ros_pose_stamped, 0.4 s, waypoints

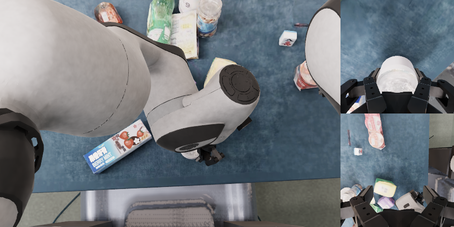R 337 -255 326, 1 2 -100, -100 2 -1, 85. L 254 -59 33, -12 16 -98, -80 -60 0, 57. Camera 115 -7 855, 26 0 -97, 0 -100 0
right_pose: {position: {x: 0.3373, y: -0.2550, z: 0.3262}, orientation: {x: -0.702, y: 0.712, z: 0.003, w: 0.012}}
right_gripper: {position: 0.0850}
left_pose: {position: {x: 0.2541, y: -0.0585, z: 0.0332}, orientation: {x: -0.888, y: 0.447, z: 0.093, w: 0.046}}
left_gripper: {position: 0.0566}

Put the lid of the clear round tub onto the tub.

left_pose: {position: {x: 0.2543, y: -0.0585, z: 0.0226}, orientation: {x: -0.888, y: 0.447, z: 0.093, w: 0.046}}
left_gripper: {position: 0.0165}
